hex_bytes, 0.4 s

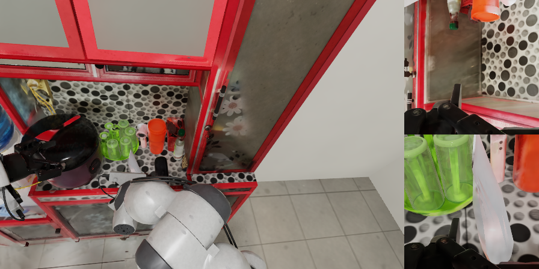R -147 990 535, -7 43 90, 100 7 5, 87. L -329 680 411, 61 37 70, -76 0 65, 88. Camera 1095, 13 78 61, 99 -17 0

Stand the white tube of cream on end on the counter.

8E18524E9800800800012800800800800800800000
